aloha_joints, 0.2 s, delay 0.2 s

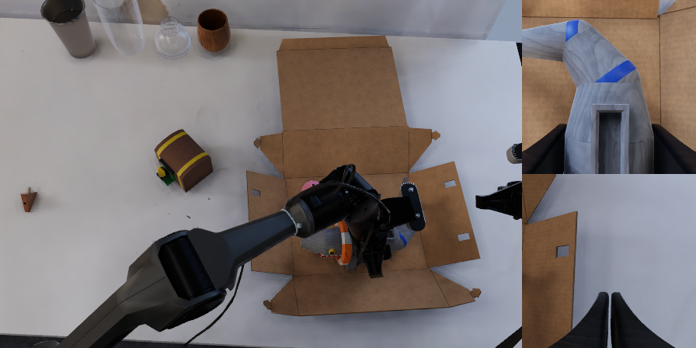R joints -37 89 -53 30 37 -58, 345 -411 125, 51 4 -86, 11 -99 2, 1. L joints -61 141 -126 -14 59 31, 274 -202 47, 2 -37 -93, -99 -10 2, 54. Camera -3 3 857, 44 1 -90, 5 -100 2
[-1.056, 2.459, -2.193, -0.240, 1.025, 0.539, 0.54, -0.638, 1.555, -0.926, 0.532, 0.653, -1.006, 0.01]

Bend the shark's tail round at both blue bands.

[-1.058, 2.459, -2.191, -0.224, 1.005, 0.533, 0.38, -0.641, 1.550, -0.915, 0.531, 0.672, -1.000, 0.01]
